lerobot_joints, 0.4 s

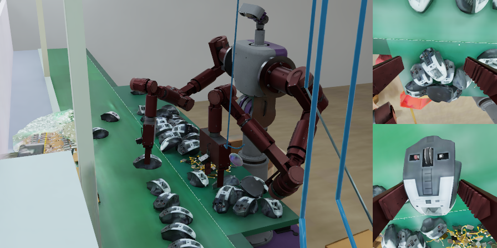R joints 162 -115 -113 -44 18 106 58, 539 97 92, 12 12 -98, -32 -93 -16, 68. L joints 39 56 -55 -114 -69 128 -59, 382 408 130, -1 -1 -100, 3 -100 1, 92. Camera 947 1676 836, -32 -88 -34, -94 34 0
{"right_j1.pos": 162.1, "right_j2.pos": -114.8, "right_j3.pos": -113.4, "right_j4.pos": -44.2, "right_j5.pos": 18.2, "right_j6.pos": 106.5, "right_j7.pos": 57.9, "right_grip.pos": 74, "left_j1.pos": 38.9, "left_j2.pos": 55.9, "left_j3.pos": -55.2, "left_j4.pos": -114.3, "left_j5.pos": -68.9, "left_j6.pos": 127.9, "left_j7.pos": -59.0, "left_grip.pos": 100}

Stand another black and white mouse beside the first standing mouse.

{"right_j1.pos": 160.3, "right_j2.pos": -111.6, "right_j3.pos": -113.3, "right_j4.pos": -48.3, "right_j5.pos": 19.2, "right_j6.pos": 108.4, "right_j7.pos": 54.7, "right_grip.pos": 70, "left_j1.pos": 37.3, "left_j2.pos": 53.9, "left_j3.pos": -53.1, "left_j4.pos": -114.2, "left_j5.pos": -71.2, "left_j6.pos": 125.9, "left_j7.pos": -59.8, "left_grip.pos": 100}
